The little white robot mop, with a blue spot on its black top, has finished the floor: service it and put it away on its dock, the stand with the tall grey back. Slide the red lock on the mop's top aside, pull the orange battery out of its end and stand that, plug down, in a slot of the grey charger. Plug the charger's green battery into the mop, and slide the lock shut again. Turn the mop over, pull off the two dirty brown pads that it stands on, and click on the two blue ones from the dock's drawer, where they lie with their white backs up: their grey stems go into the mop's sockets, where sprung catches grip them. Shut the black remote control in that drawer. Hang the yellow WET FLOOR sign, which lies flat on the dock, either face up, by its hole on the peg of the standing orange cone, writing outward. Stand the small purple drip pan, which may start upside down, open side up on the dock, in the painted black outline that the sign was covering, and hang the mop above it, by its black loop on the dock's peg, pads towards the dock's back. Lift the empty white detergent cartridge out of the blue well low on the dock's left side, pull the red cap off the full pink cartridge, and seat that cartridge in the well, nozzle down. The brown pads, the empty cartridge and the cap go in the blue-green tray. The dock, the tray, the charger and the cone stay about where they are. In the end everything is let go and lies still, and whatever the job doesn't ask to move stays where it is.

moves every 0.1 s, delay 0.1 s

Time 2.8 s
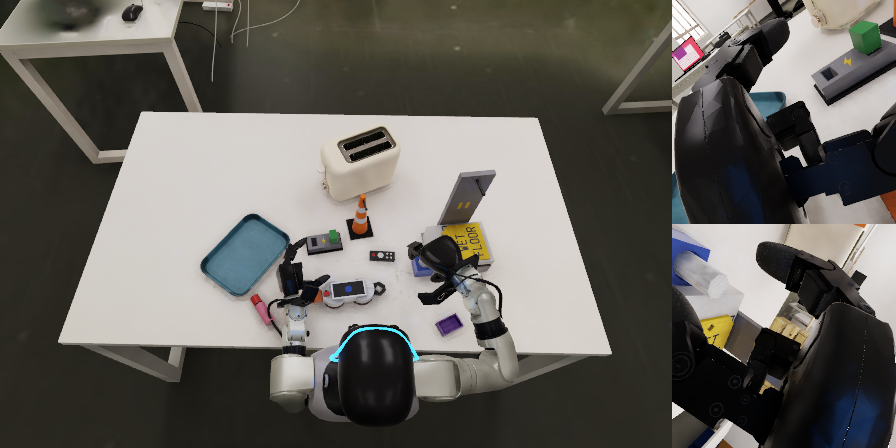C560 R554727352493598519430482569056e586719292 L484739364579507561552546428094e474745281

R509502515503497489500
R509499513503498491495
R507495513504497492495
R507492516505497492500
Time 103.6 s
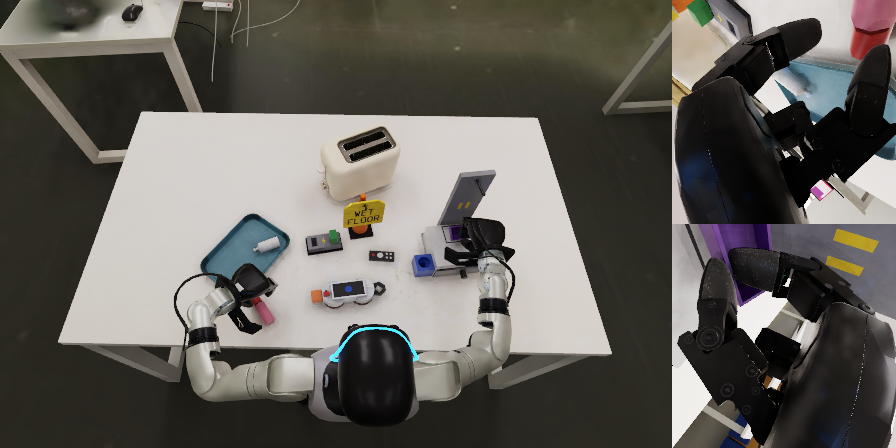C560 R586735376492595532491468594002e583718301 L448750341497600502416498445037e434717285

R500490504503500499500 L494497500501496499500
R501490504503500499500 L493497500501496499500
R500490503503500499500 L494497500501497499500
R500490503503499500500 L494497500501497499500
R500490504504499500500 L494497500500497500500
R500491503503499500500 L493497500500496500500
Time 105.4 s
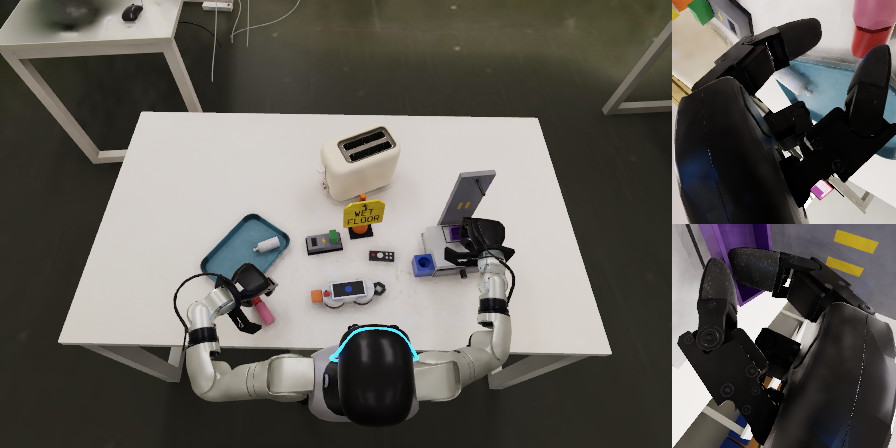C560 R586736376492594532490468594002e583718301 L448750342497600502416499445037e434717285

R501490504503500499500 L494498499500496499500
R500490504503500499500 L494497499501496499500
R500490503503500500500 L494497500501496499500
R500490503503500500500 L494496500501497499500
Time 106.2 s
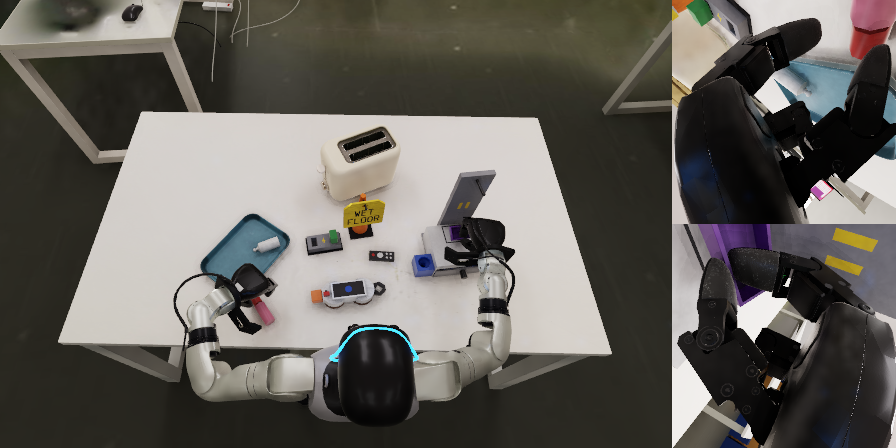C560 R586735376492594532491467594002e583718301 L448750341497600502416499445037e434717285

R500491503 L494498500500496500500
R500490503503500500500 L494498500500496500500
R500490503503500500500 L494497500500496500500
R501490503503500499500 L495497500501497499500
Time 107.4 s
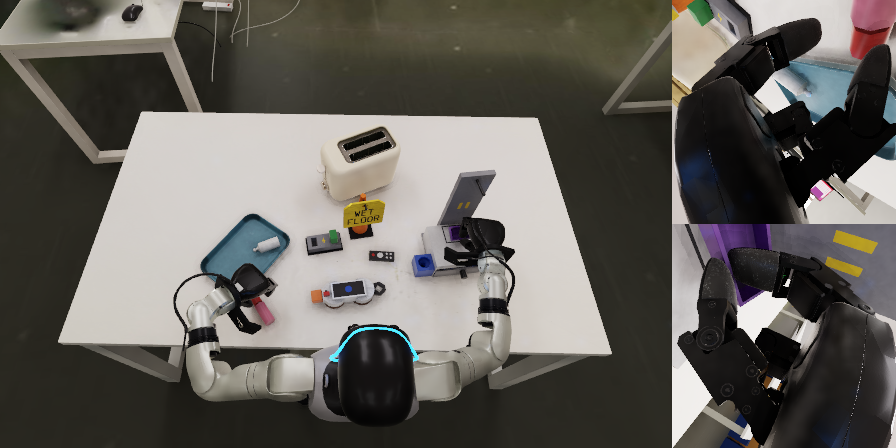C560 R586735376492594532490467594002e583718301 L448750341497600502416499445037e434717285

R501490503503499500500 L494497500501496500500
R501491503503499500500 L494497500501496500500
R501491503503500499500 L494497500500497500500
R501489504504500499500 L494497499500497499500
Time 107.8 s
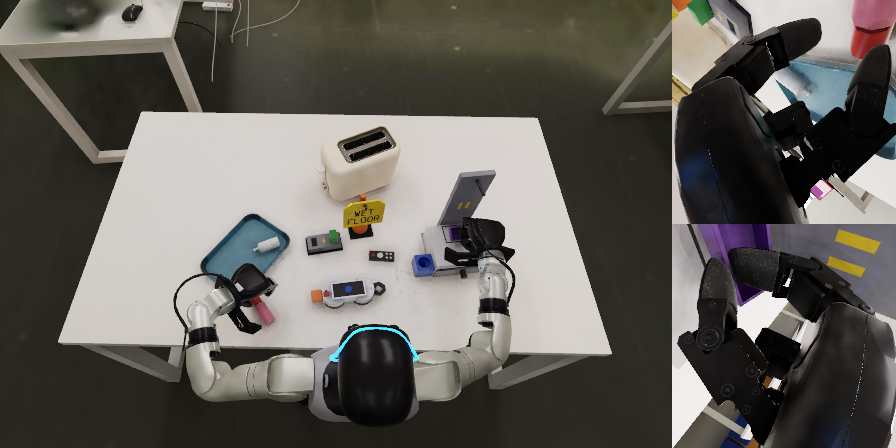C560 R586736376492595531490468594002e583718301 L447750342497600502416499445037e434717285

R501489504504500499500 L494498499500497499500
R500489504504500500500 L494498499501496499500
R500490504503500500500 L494497500501496499500
R500490504503500499500 L494497500501496499500
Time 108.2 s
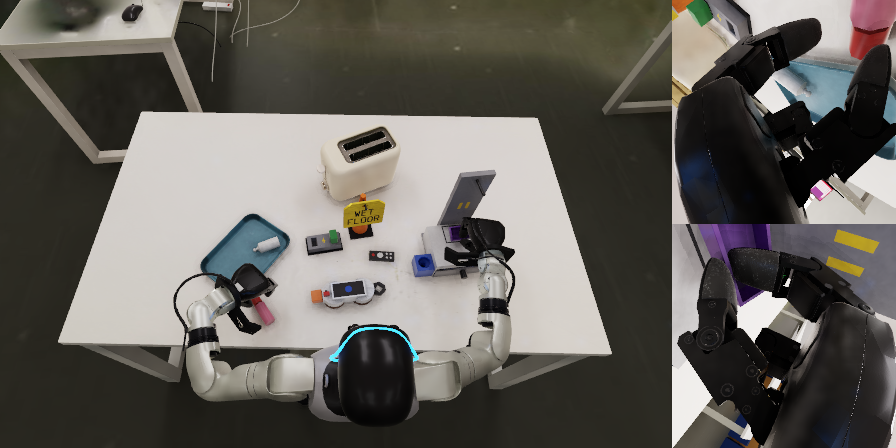C560 R586736376492594532490468594002e583718301 L447750341497600502416498445037e434717285

R500490504503500499500 L495497500501497499500
R500490504503500499500 L495497500501497499500
R499489504504499500500 L495497500501497499500
R499489504504499500500 L495497500501497499500
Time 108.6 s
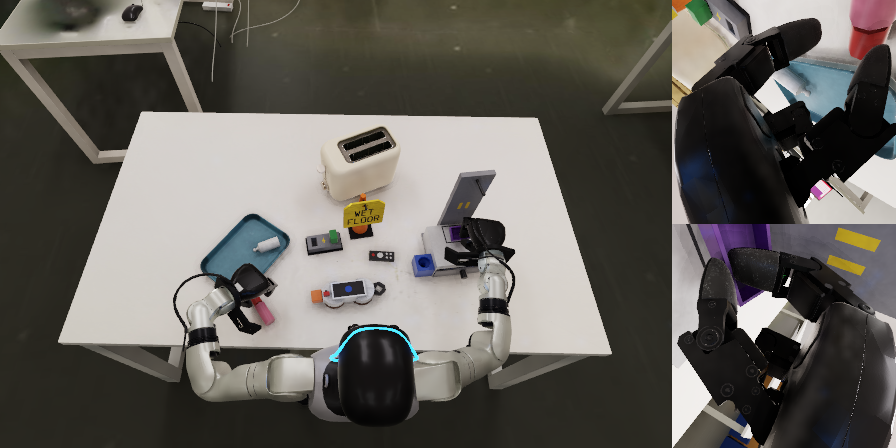C560 R586736376492595532491468594002e583718301 L447750341497600502416498445037e434717285

R499489504504499500500 L495497500501497499500
R500490504503499499500 L495497500
R500490504503499499500 L497498500
R500490503503500499500 L498499500
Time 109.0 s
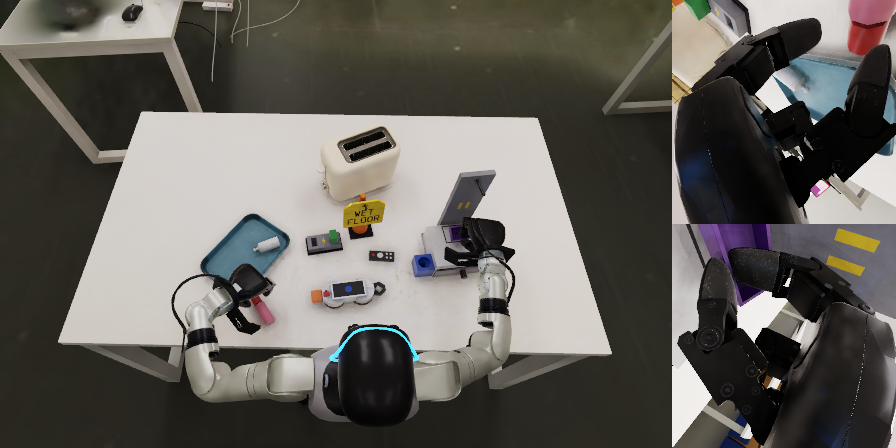C560 R586736376492595532491468594002e583718301 L446750341497600503417499444037e434717284

R499489503503500500500 L499498500
R499487504504499500500 L499497499
R500488504503499500500 L499497500
R501488503503500499500 L499498500
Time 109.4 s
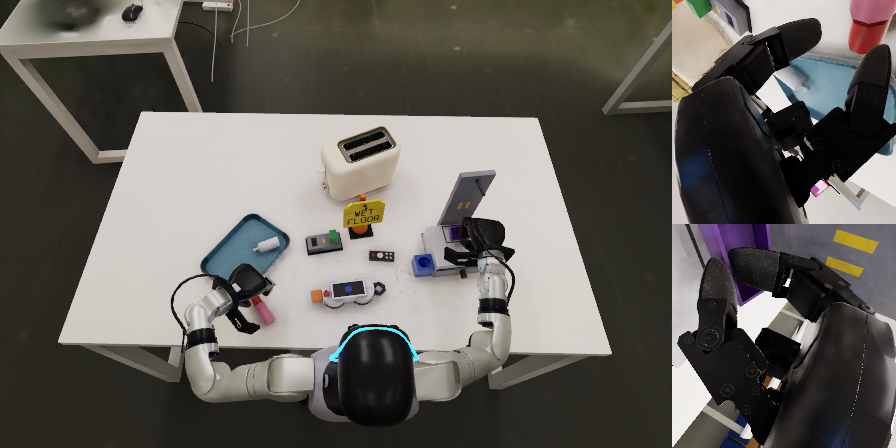C560 R586735376492595532490468594002e583718301 L446749341498600503418500443037e434717284

R501489503503500499500
R501488504504500499500
R501489504504500499500
R501489503504500500500
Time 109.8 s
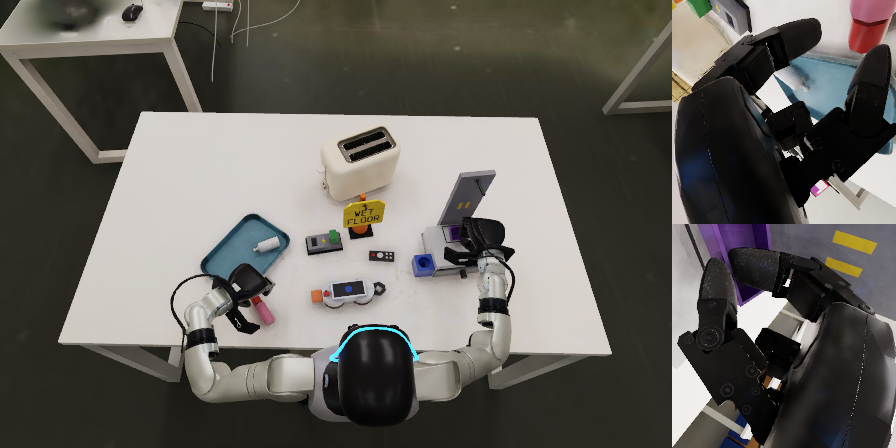C560 R586735376492595532490468594002e583718301 L446749341498600503418500443037e434717284

R501489503504500500500
R501489503503500500500
R501488504504500499500
R501489504504500499500
R500489504504499499500
R500489504503499499500
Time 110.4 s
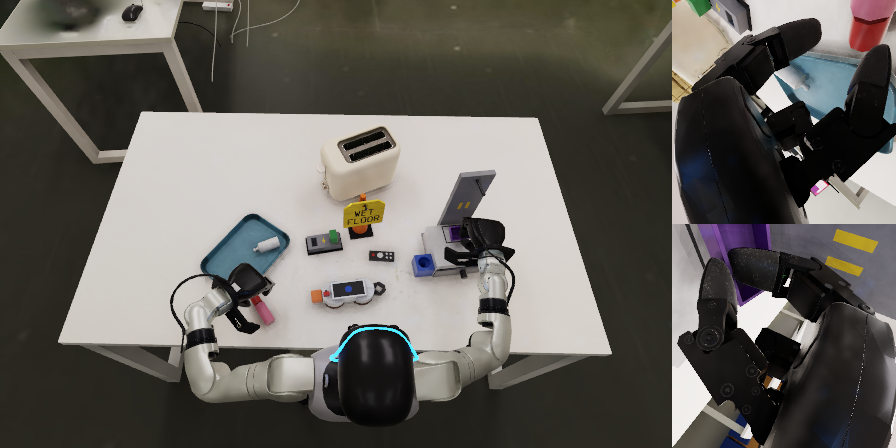C560 R586735376492595532491468594002e583718301 L446749341498600503418500443037e434716284

R500489503503500500500
R501489503503500500500
R501489503503500499500
R501489503503499499500
R501489504504500499500
R501489504504500499500
R501489504504500499500
R501489503503500500500
R501489503503500500500
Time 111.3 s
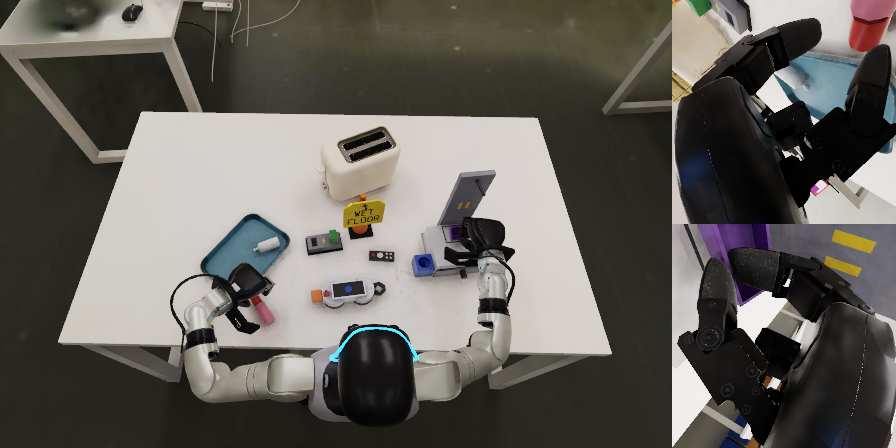C560 R586735376492594532490467594002e583718301 L446749341498600503418500443037e434716284

R501491503
R501491503
R501491503
R501492502
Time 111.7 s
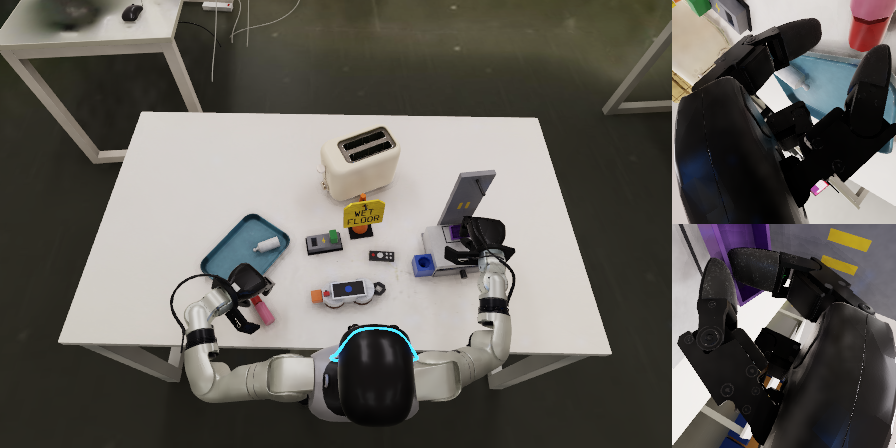C560 R586734376492594533490467594002e583718301 L446749341498600503418500443037e434716284

R501493502
R501493502
R501494504
R501496507503500501500
R500499509503500501500
R498502509503499501500
R499502508
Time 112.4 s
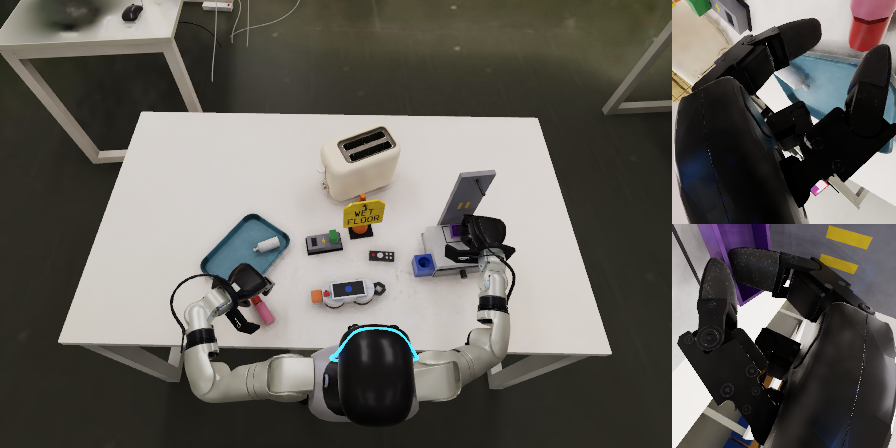C560 R586735378491594534492465593002e582718303 L446749341498600503418500443037e434716284

R499499506
R499500505
R499501504502499500500
R499501503
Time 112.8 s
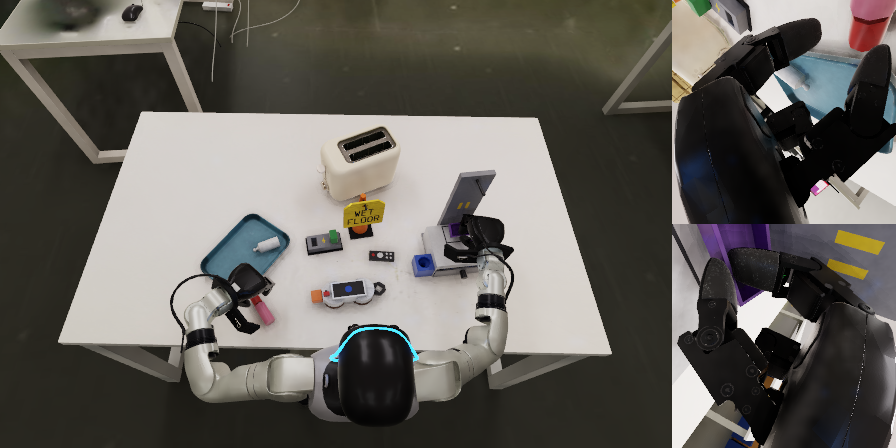C560 R586737379491593535492465593002e581718304 L446749341498600503418500443037e434716284

R499499503
R498497503
R498497502
R498495503
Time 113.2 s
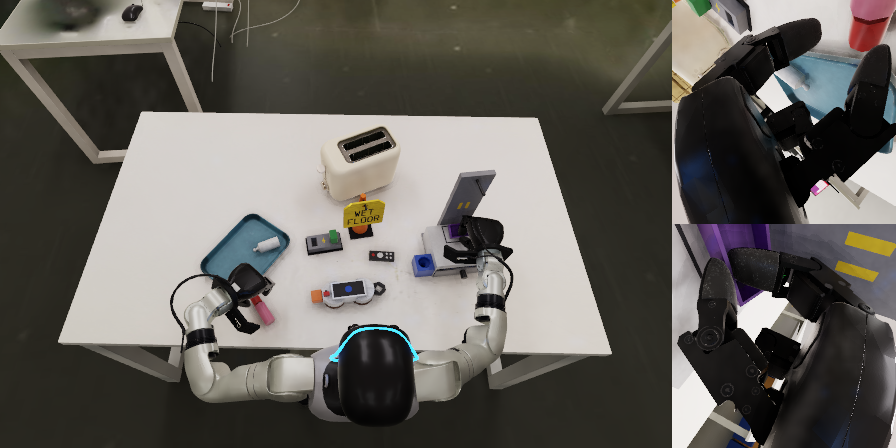C560 R586738379490593535492464593002e581718304 L446749341498600503418500443037e434716284

R498495503
R498495502
R498495502
R498495503
R499495503
R499495502
R498495502
R498494503
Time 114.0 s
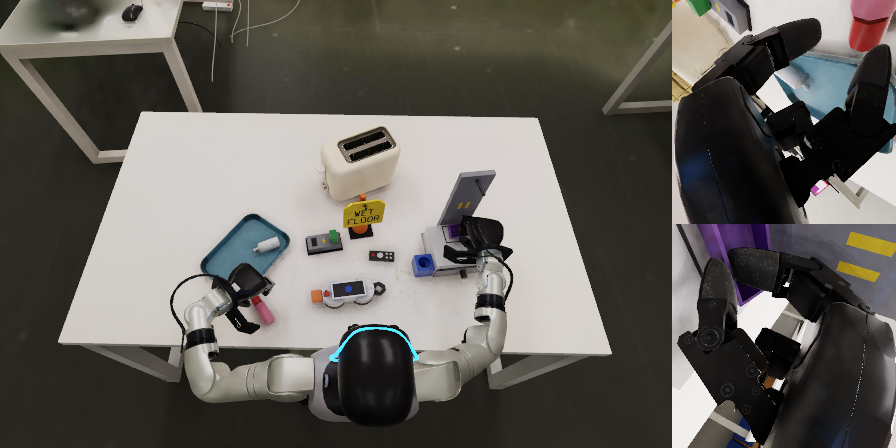C560 R586739379490593535492464593002e581719304 L446749341498600503418500443037e434716284

R498494503
R498495502
R498495502
R498494502
R499495502
R499495502
R499495502
R499495502
R499495502
R499495502
R499495502
R499495502
R500496502
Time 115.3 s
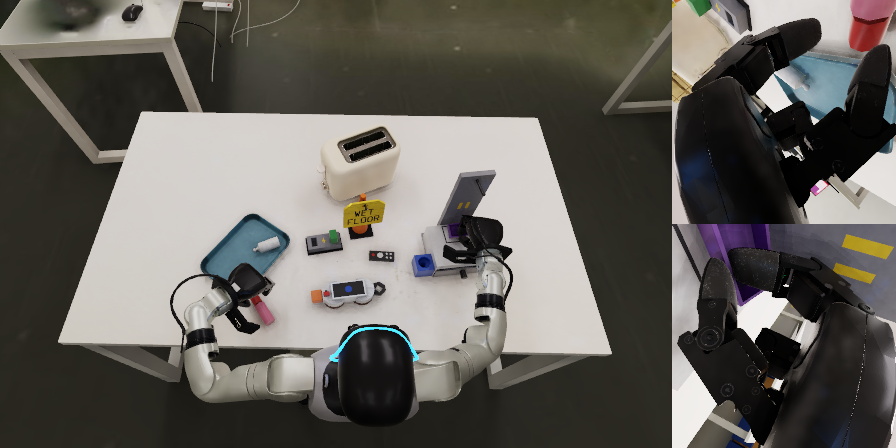C560 R586738379490593535492464593002e581718304 L446749341498600503418500443037e434716284

R500497501
hold
hold
hold
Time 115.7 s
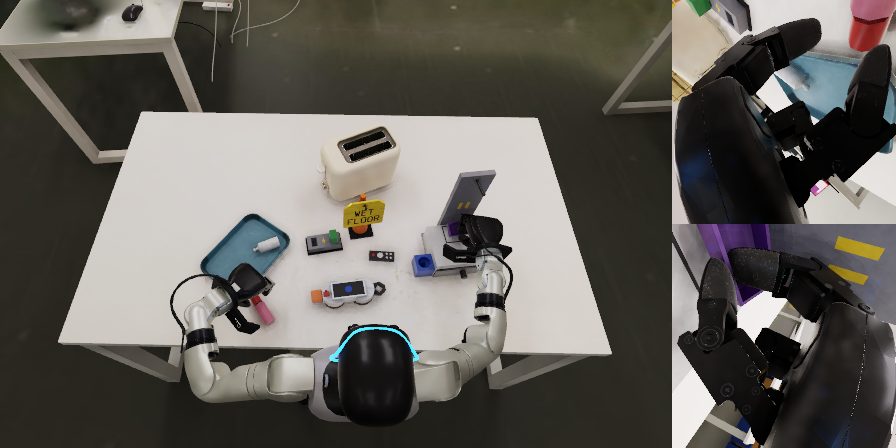C560 R586737380490593536491463592002e581718305 L446749341498600503418500443037e434716284

R501503499
R501506498
R500506498
R500505499
R499503499
R499503500
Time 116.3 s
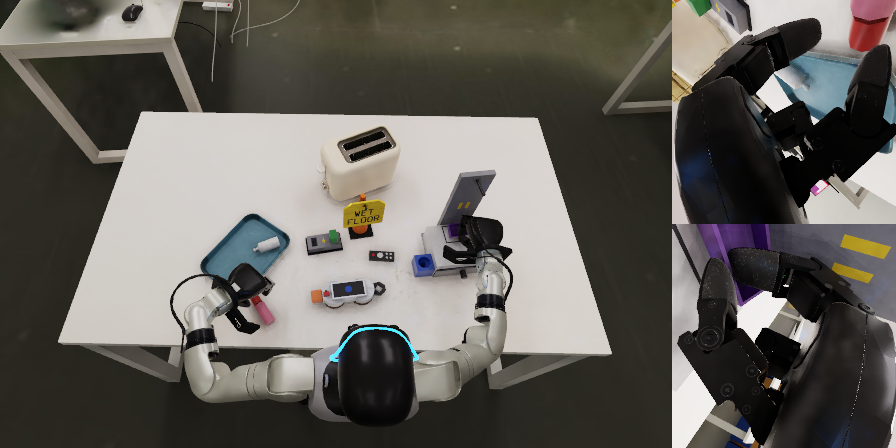C560 R586738379491593536491463592002e581719304 L446749341498600503418500443037e434717284

R499503500
R499502500
R499502500
R499502500
R499502500
R499502500
R499502500
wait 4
L499504500
L499508499
L498513499499499501500
L498515499
L498515499
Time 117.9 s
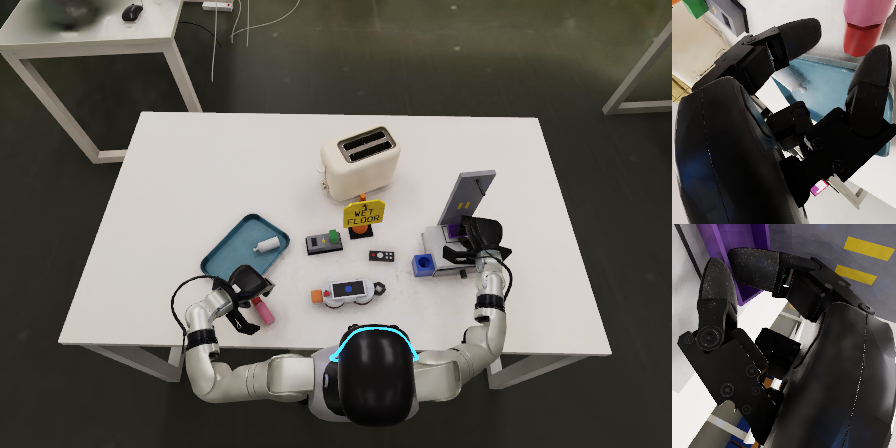C560 R586739379490593536491463592002e581719304 L446751341498600503418500443037e434718284

L499511500
L500509500
L500509500
L500511499
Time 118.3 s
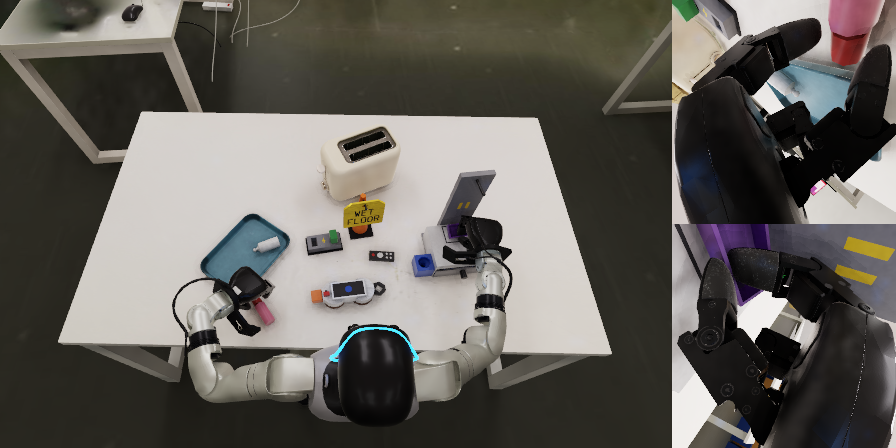C560 R586739379490593536491463592002e581719304 L445754341497600503418499442037e435719284

L500509499
L501508499
L501507500
L501506500500500500462
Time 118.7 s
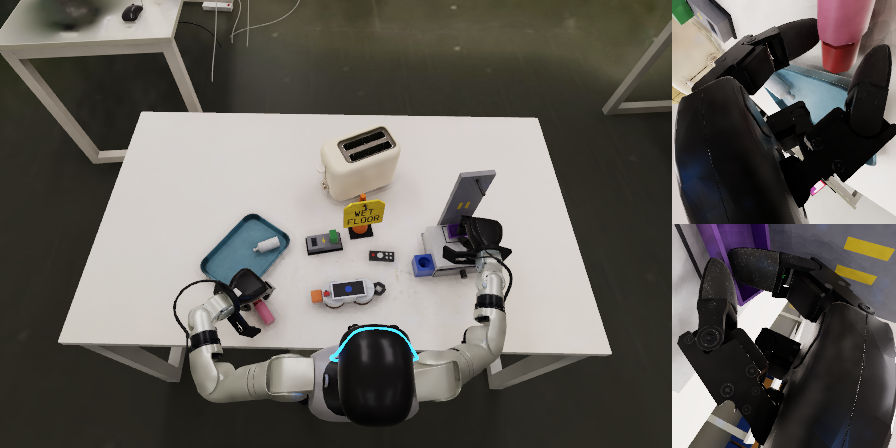C560 R586739379490593536491463592002e581719304 L445757341497600502419499442037e436720284

L501505500500500500462
L501503499500500500474
L501503499499500500482
L501502499499500500482
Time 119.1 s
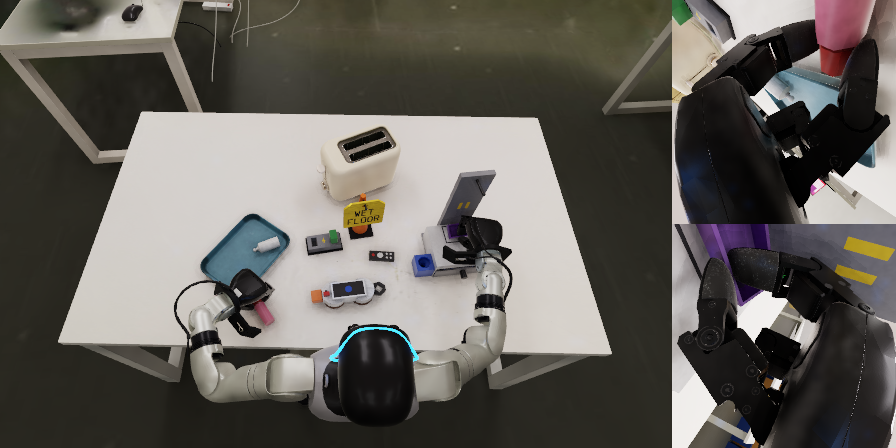C560 R586739379490593536491463592002e581719304 L445757341497600503419499442023e436721284

L501503499499500500482
L502502499
L502502499
L502502499
L502502499
L502502499
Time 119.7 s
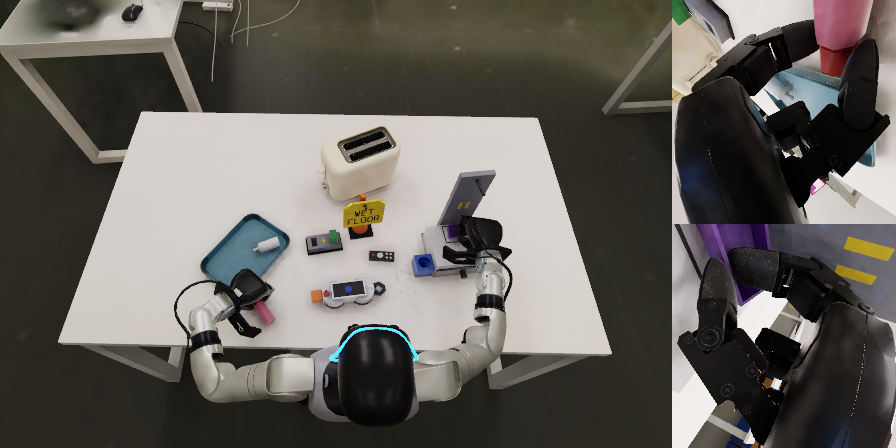C560 R586739379490593536491463592002e581719304 L445757341496600503419499442023e436721284

L502502499
L501502499
L501502499
L501502499
L501502499
L501502499
L501502499
L501502499
L501502499
L500502499
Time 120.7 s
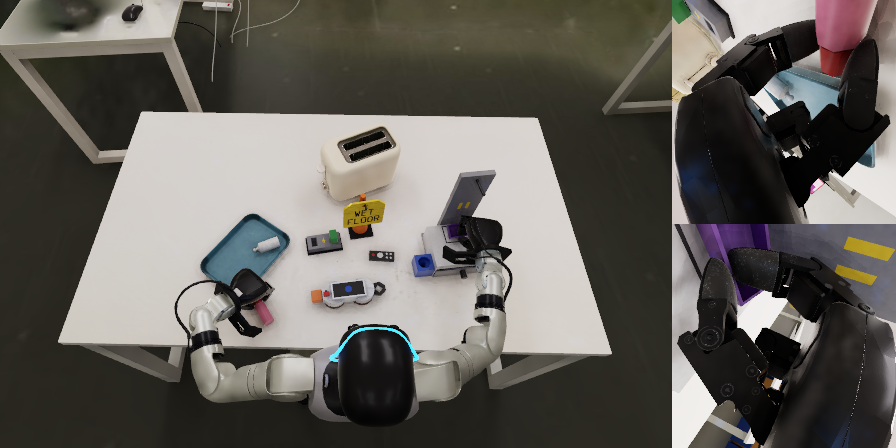C560 R586739379490593536491463592002e581719304 L445758342497600503419499441023e436721284

L500502499
R500500500500500500515 L500502499
R500500500500500500515 L500502498
R500496498500500500510 L500498499
R501493497500500500508 L500495499
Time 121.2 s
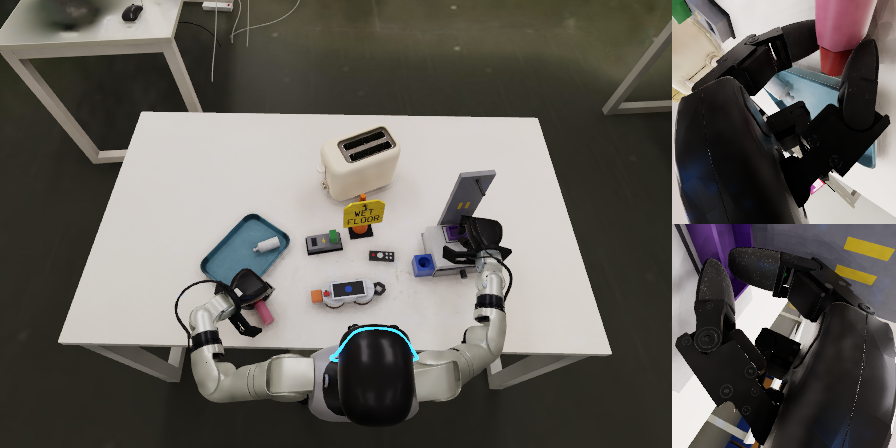C560 R586739379490593536491463592006e581719304 L445758342497600503419499441023e436721285

R498486494500499501507 L503489500499500498490
R498478492501499502506 L506483503500499497490
R486475490502496504508 L515479510500497492490
R476473489503493505508 L522478516500494488490
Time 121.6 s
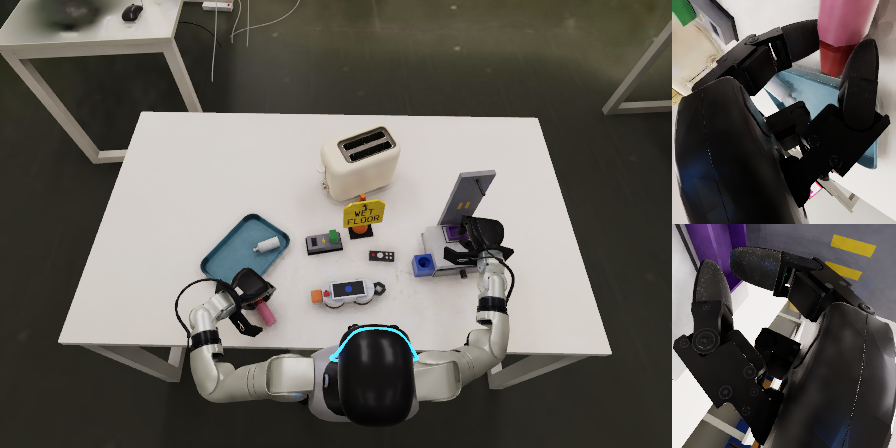C560 R585735377489593535490464593009e582719302 L447755341499600500419499441023e436720285

R466476490504490507512 L526481518499493486490
R463479491505489508510 L528485518499493485490
R463484492504489508509 L527489517499493486490
R461487492504489508512 L526490517499493486490
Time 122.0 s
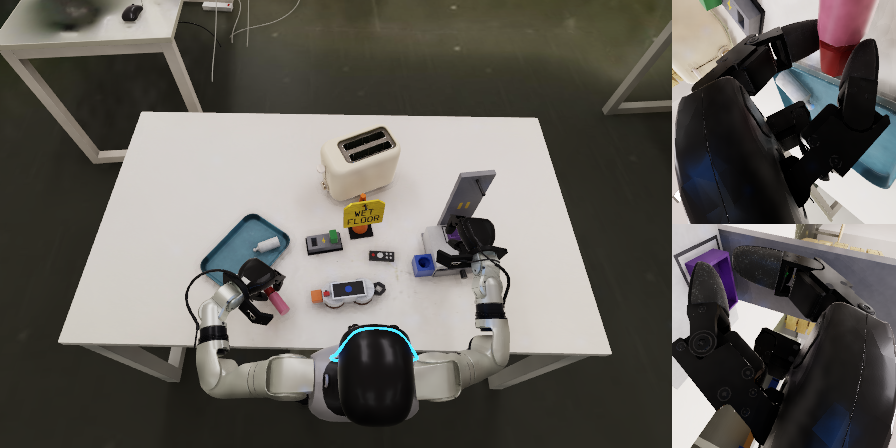C560 R573729373478590536482459590014e583720299 L456751346515599498424510435023e437722287

R461488493504489508511 L525490517499493487490
R460489492504488509509 L525490518499493486490
R473492494502492506507 L517491513500495491490
R472494494502492506510 L517491512499495491490
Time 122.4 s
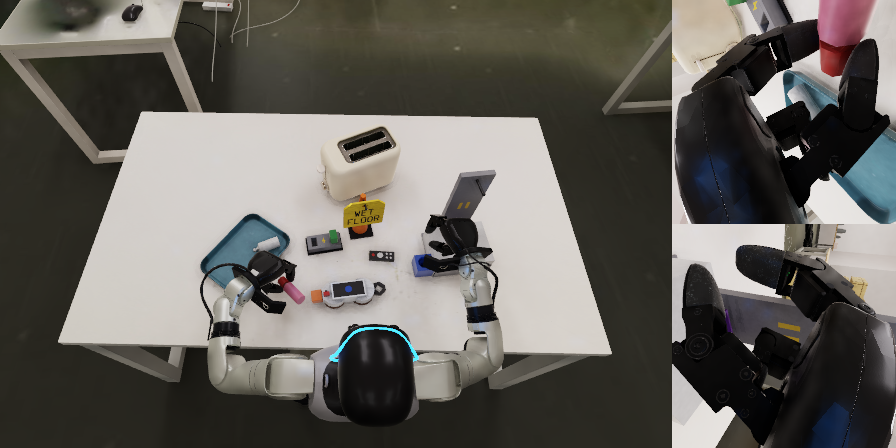C560 R560725371465586537474453584020e581723299 L464749352530595497432519429023e440726290

R468496493502491506510 L520490514499495490490
R460496492503488508509 L526489517500494487490
R473497494502492505507 L517491512500496491490
R472499494502491506510 L517492512500495491490
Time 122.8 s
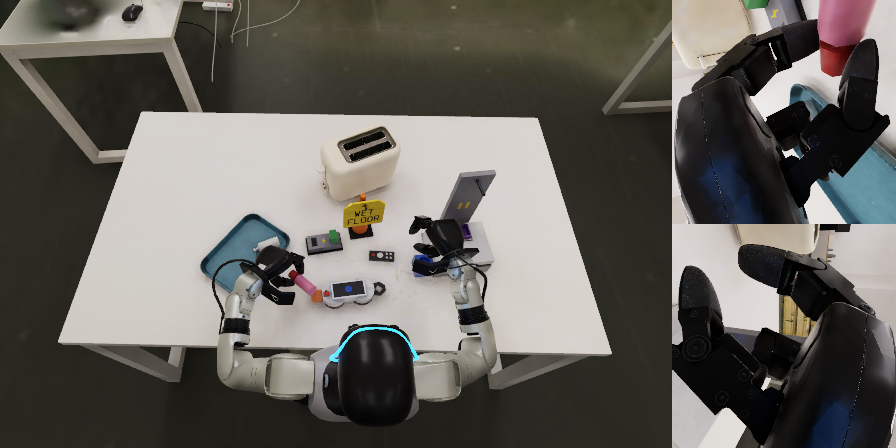C560 R550724369455582535469449580025e578725300 L471748356542591496440525424023e443729293

R466499493503489506510 L520490515500495490490
R457499492503487508509 L526490517500494487490
R470498494503491505507 L517491512500496491490
R471499494503491505510 L517491512500495491490
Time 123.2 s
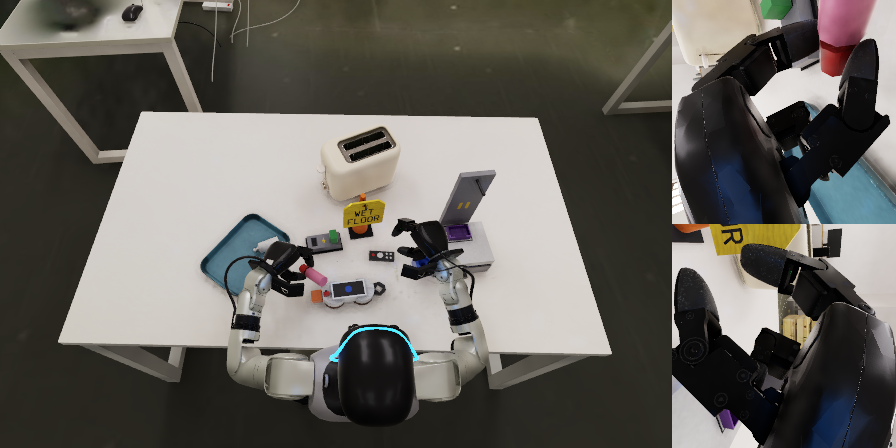C560 R539724367445577531464444575029e575728301 L478747360553585497448529420023e447732296

R466501493503489506510 L521490514500495490490
R457501492503487508509 L528488517500494487490
R472502494502491505507 L517491512501496492490
R474502494502492504509 L519491513501495491490
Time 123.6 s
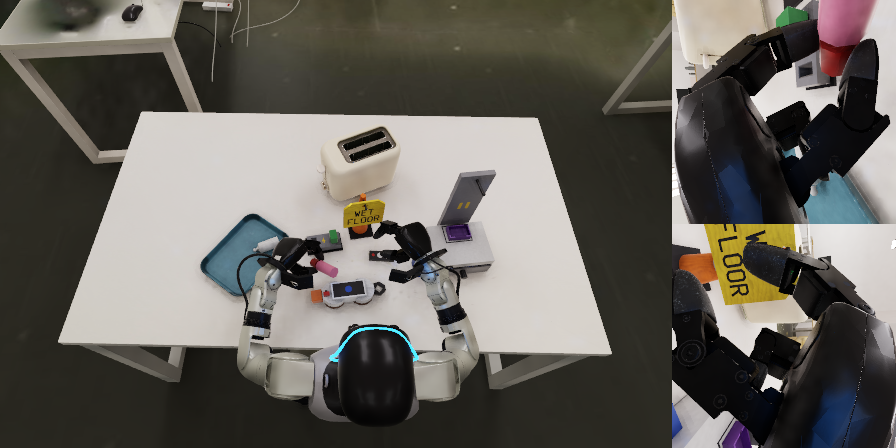C560 R527724365435571526460439569034e571731303 L486745363564577498457533416023e452735298

R474502494503492504509 L522491515501494490490
R471501494503491505508 L525491516500494489490
R481501496502494503506 L514494512500496494490
R486500497501495502507 L512494510500497496490
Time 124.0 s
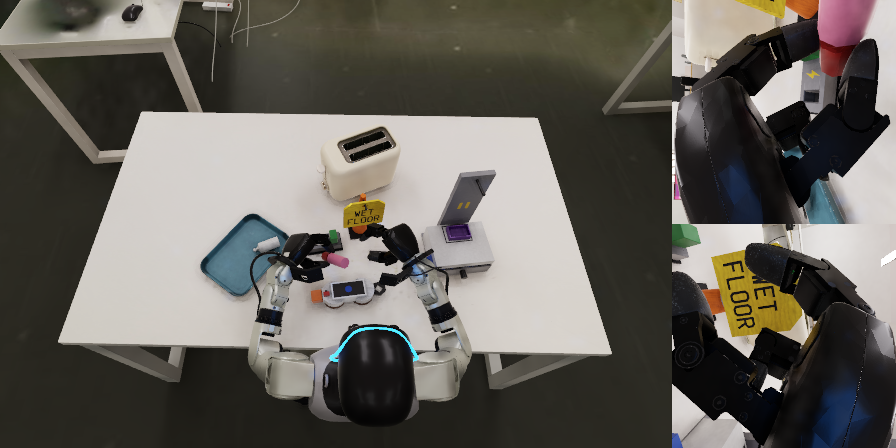C560 R519725364429567523458435563037e567732304 L493743367574567501467537413023e457737301

R489500497501496501506 L512494509501497496490
R489500497501496501506 L514493509501497495490
R491500497501497501505 L512494508502497497490
R491499498501498501505 L510494508502498497490
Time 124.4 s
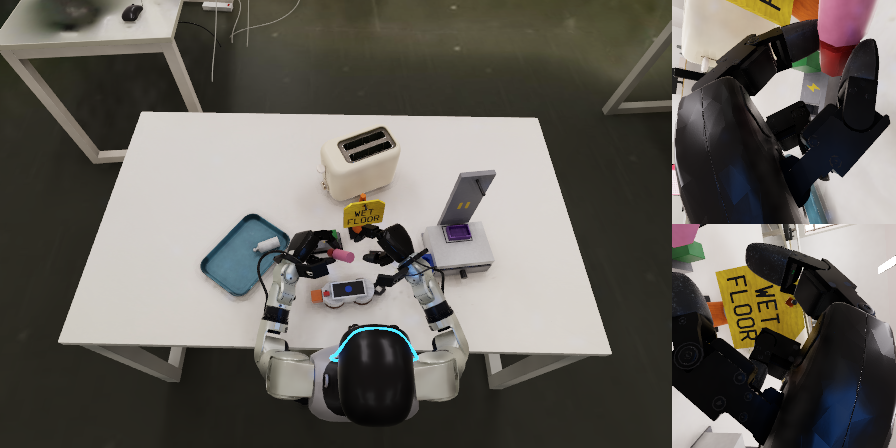C560 R517725363428566521457434561039e566733305 L497743370578562502473537411023e460737302

R493499498501498501505 L508494506
R495499498500498501505 L508494506502499498490
R496499499500499501505 L509494505502499498490
R496499498500499501505 L510494506502499498490
